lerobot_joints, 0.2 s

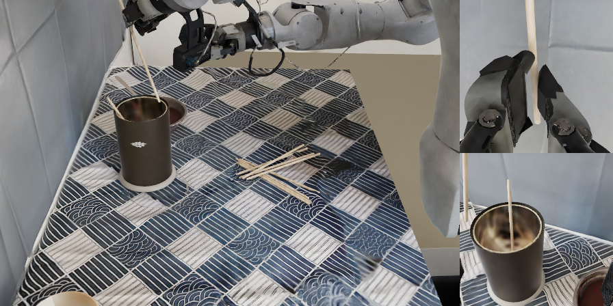R joints -87 -59 77 -110 -62 -3 9, 507 -177 256, 91 40 -5, 40 -92 0, 102. L joints -30 -76 36 -83 142 -12 5, 593 -68 351, 61 -57 -55, 64 76 -7, 2. Camera 408 778 668, 1 -82 -57, -100 -2 1
{"right_j1.pos": -87.5, "right_j2.pos": -59.2, "right_j3.pos": 77.3, "right_j4.pos": -110.3, "right_j5.pos": -62.0, "right_j6.pos": -3.0, "right_j7.pos": 8.5, "right_grip.pos": 85, "left_j1.pos": -30.3, "left_j2.pos": -76.3, "left_j3.pos": 35.8, "left_j4.pos": -82.5, "left_j5.pos": 142.1, "left_j6.pos": -11.8, "left_j7.pos": 4.7, "left_grip.pos": 2}

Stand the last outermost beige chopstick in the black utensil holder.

{"right_j1.pos": -93.2, "right_j2.pos": -55.5, "right_j3.pos": 82.5, "right_j4.pos": -114.2, "right_j5.pos": -59.0, "right_j6.pos": -4.5, "right_j7.pos": 7.7, "right_grip.pos": 100, "left_j1.pos": -27.6, "left_j2.pos": -81.8, "left_j3.pos": 36.9, "left_j4.pos": -72.7, "left_j5.pos": 145.5, "left_j6.pos": -5.8, "left_j7.pos": 6.5, "left_grip.pos": 0}
